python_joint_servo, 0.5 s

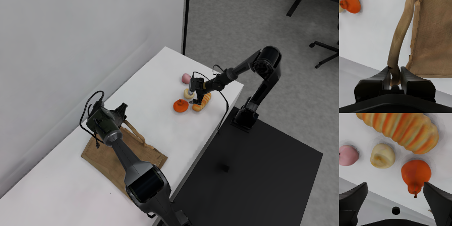R joints -4 92 -23 -7 -9 -22, 302 -286 109, 57 5 -82, -45 85 -27, 98. L joints -16 107 -98 -21 64 -11, 420 121 281, 25 -41 -88, 0 91 -42, 16. Camera 13 324 1021, 30 -41 -86, -81 -59 0
right.servo_j([-0.064, 1.599, -0.401, -0.116, -0.152, -0.390])
right.gripper.move(0.098)
left.servo_j([-0.285, 1.872, -1.704, -0.359, 1.110, -0.200])
left.gripper.move(0.016)

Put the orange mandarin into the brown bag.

right.servo_j([-0.078, 1.594, -0.237, -0.388, -0.530, 0.052])
right.gripper.move(0.099)
left.gripper.move(0.011)
